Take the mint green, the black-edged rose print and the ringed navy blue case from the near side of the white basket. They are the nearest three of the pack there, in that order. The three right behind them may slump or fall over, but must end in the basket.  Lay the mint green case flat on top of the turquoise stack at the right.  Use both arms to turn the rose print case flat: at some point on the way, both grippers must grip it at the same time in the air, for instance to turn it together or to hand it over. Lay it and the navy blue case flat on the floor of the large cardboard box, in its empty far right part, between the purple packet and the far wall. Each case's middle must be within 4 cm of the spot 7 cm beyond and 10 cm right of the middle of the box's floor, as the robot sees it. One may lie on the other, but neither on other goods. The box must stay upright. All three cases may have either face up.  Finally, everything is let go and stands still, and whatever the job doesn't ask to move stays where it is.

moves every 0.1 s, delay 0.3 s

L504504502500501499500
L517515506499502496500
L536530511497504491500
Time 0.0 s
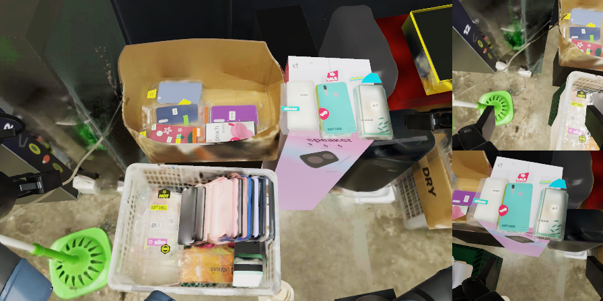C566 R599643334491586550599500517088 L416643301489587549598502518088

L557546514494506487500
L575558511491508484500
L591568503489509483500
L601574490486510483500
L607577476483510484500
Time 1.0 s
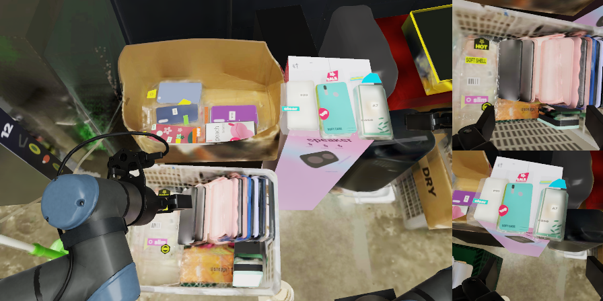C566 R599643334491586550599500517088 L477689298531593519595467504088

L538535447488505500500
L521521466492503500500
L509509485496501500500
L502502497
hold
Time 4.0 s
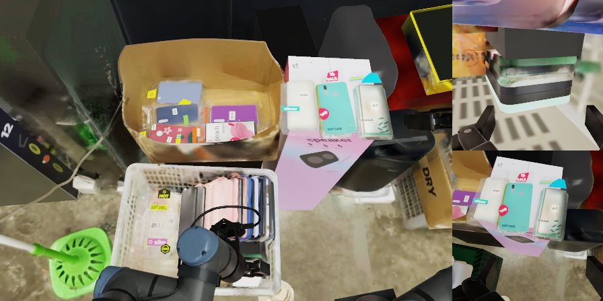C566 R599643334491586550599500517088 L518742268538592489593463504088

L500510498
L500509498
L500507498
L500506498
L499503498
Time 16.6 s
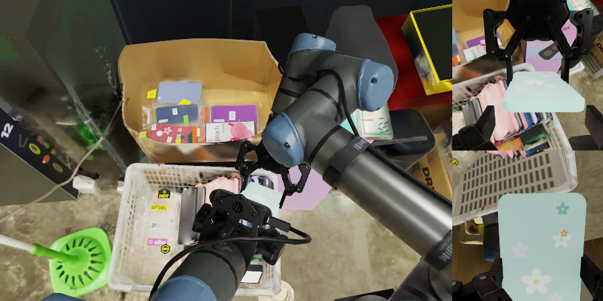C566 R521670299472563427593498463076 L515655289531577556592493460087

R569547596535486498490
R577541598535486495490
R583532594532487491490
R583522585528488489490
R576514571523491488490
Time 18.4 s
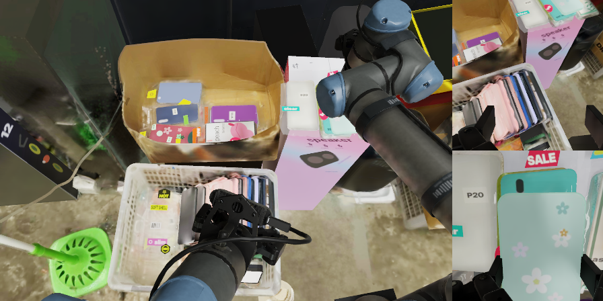C566 R580700375500600500600500506076 L515655289531577556592493460087

R500511511
R500507507
R500506503
R500507500
R500508500
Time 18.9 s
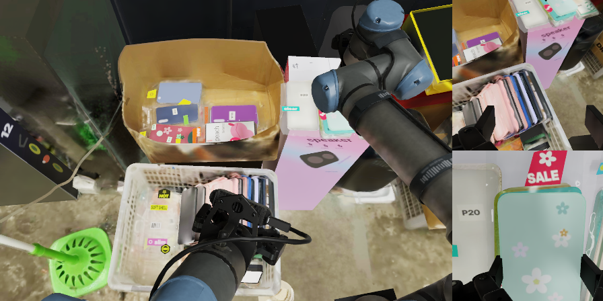C566 R579705379500600500600500506076 L515655289531577556592493460087

R500506500
R500503500499500500514
R500502499499500500512
R500501499499500500512
R500500500500500500508
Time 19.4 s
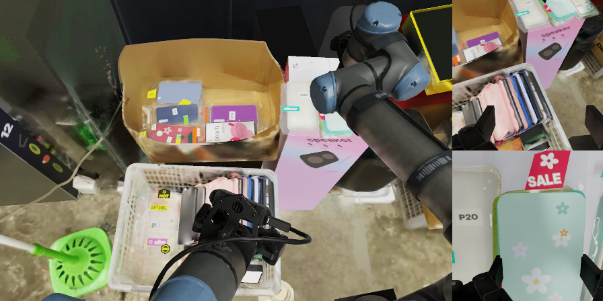C566 R579707380500600500600500506076 L515655289531577556592493460087

R500494500
R500488500
R500484500
R500484500
R500484500
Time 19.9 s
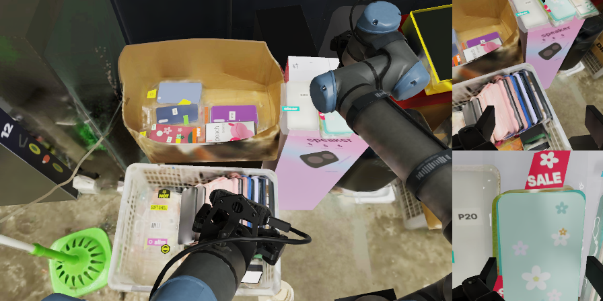C566 R579706380500600500600500506087 L515655289531577556592493460087

R500484500
R500489500
R500495500
hold
hold
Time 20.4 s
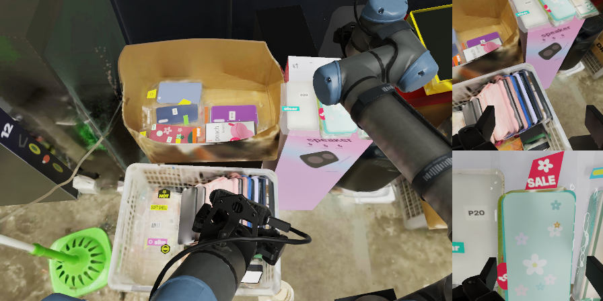C566 R579699380500600500600500506087 L515655289531577556592493460087

L502521503495499500500
L505575506482497498500
L505640500465492496500
L502610497472493497500
L499620479467490496500
L496626458463487495500
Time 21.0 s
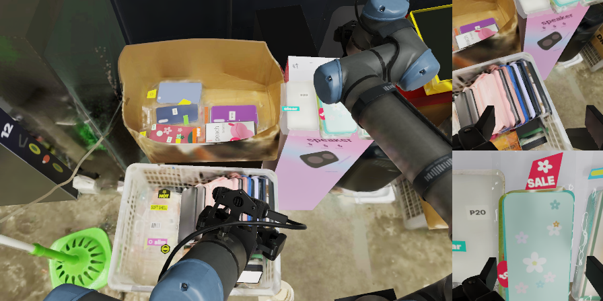C566 R579699380500600500600500506087 L516671290531583546592486464087

L495610460467489495500
L496576457474490496500
L497548467482493497500
L498540472485494498500
L500509493497498499500
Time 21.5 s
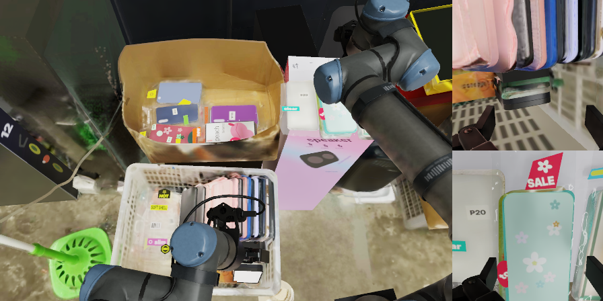C566 R579699380500600500600500506087 L515725277535594504594465493087

hold
hold
hold
hold
L503505500
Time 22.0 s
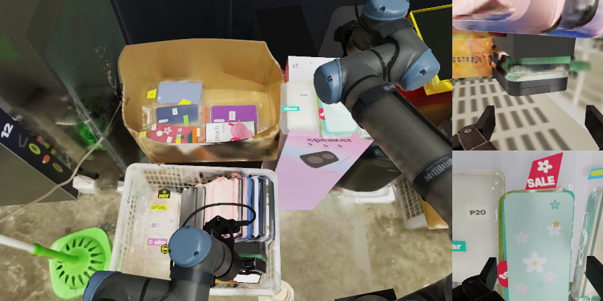C566 R579699380500600500600500506087 L515736270538592493593463503087

L505510500500501500500
L507515499
L506512499
L506512499
L507513500500501500500
L507515499
